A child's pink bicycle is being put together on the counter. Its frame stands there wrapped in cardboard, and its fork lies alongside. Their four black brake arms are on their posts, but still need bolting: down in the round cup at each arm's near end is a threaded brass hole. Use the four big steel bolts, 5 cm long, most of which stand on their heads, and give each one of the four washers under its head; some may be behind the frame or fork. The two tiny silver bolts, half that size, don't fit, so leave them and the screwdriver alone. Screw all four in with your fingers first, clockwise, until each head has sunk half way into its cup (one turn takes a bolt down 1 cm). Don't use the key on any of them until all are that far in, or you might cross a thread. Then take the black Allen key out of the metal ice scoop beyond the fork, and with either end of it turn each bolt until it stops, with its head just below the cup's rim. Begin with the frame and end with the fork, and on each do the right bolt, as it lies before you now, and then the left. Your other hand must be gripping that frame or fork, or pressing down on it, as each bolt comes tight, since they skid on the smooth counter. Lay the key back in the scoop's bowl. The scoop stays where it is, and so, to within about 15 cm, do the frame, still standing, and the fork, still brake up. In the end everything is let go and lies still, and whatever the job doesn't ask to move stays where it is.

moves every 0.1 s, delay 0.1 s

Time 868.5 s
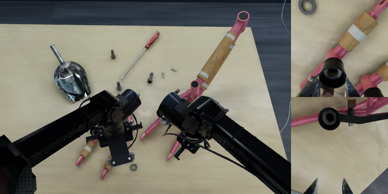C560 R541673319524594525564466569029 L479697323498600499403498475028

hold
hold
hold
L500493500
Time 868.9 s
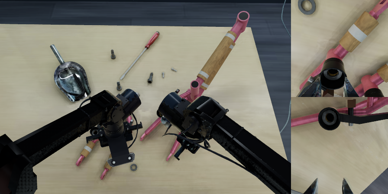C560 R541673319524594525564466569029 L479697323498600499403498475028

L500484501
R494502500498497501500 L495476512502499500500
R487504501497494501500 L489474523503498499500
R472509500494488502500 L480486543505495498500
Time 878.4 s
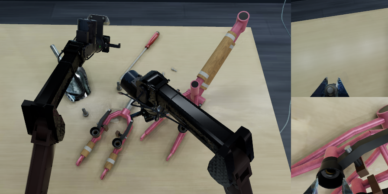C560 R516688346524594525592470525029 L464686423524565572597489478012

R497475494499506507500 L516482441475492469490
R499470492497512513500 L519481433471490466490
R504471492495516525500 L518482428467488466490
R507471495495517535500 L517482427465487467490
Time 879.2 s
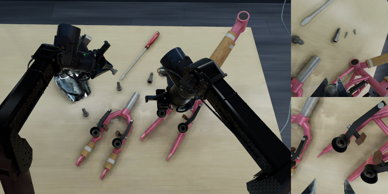C560 R518664338467592521593528522034 L475667374562571533558430540012

R485461473529455523500 L512480425456487477490
R486462474534454520500 L514480425454488478490
R488463476539457517500 L521481426450490480490
R489464476542459516500 L527482427446492482490
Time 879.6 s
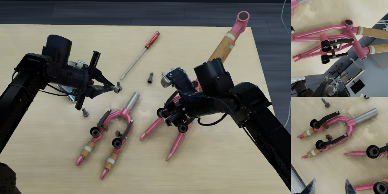C560 R515651327433570524558529576035 L480657348578562510531448580012

R483475484536468512500 L535489439449496486490
R475486490530475510500 L539494450454500490490
R474498498517486506500 L533499467466502494490
R477502503508493504500 L524503477475502497490
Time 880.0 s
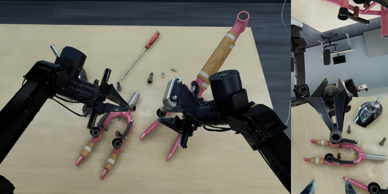C560 R510646322418552523528503596035 L493653329586549483525489596012

R486501504503497503500 L512504488485501498490
R493501504 L505503494491501499490
R496500502 L502503497494500499490
R497499502 L502503497495500499490
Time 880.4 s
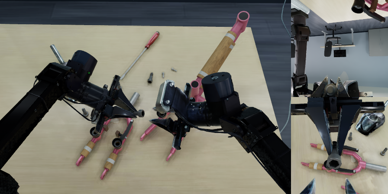C560 R507647323417551523526500596035 L496654327586546479525498597012

R497499501 L502502497495501499490
R497500501 L501501496495501499490
R497499500 L501502497496501500490
R498499500 L501502498
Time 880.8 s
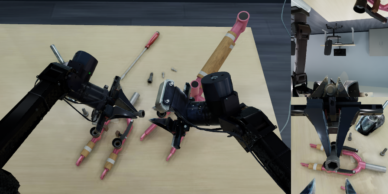C560 R507647324417550523527500596035 L496654327586545477525501597012

R498499499
hold
hold
hold
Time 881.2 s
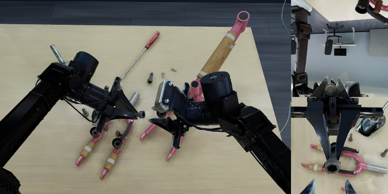C560 R506647323416550522526501597035 L496654326586545476525502597012

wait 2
R497500501505497500500
R494501502510494500500
R491504503513493500500
R489506504514493499500
R489506504510495499500
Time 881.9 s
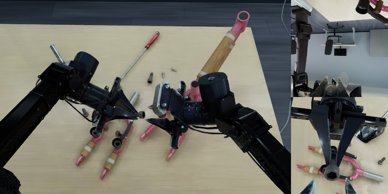C560 R503647324414546522518488598035 L496654326586545476526502597012

R491506504505498499500
R495505503
R499504503
R501503503501501499466
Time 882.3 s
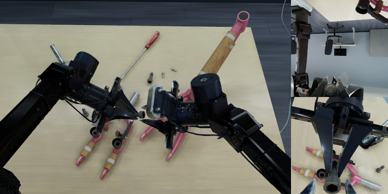C560 R500648324413545521515485598035 L496654326586545476526502597012

R502503502501501499466
R502503502501501499480
R501503501500501499482
R501502501500501499482
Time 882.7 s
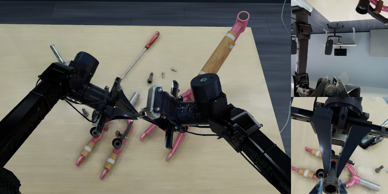C560 R500648325413545521516484597019 L496654326586545476526502597012

R502502501500501499482
R502502501
R501502501
R501502501
R501502501
R501502501
R501502501
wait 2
L499499500500500499517
L499499500500500499517
L500499500500500500513
R497494497501497502490 L499502500
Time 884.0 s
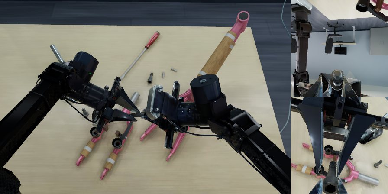C560 R501651326416548524518484597019 L497654326587543476526502597027

R497493497501497503490 L499502500
R497493498501498503490 L499503500
R498494499 L499503500
R506493498 L494499502
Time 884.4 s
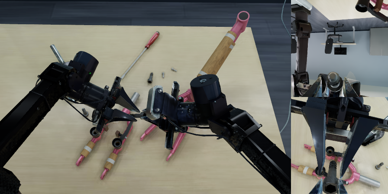C560 R501650325414546522516484597019 L496654327587544476526502597027

R513491496 L489496503
R517498498508496491490 L478493507503501501500
R518508501516493482490 L470494509505502501500
R515525505524486470490 L467516511522508507500
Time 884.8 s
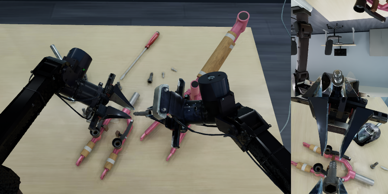C560 R506647325417550523511473596019 L489651329586546478526499597027

R513537509529481461490 L469537511539514512500
R514540507530473457490 L470550515550520517505
R517537504529469456490 L469548520553523519505
R520532501526465457490 L466546524552526522505
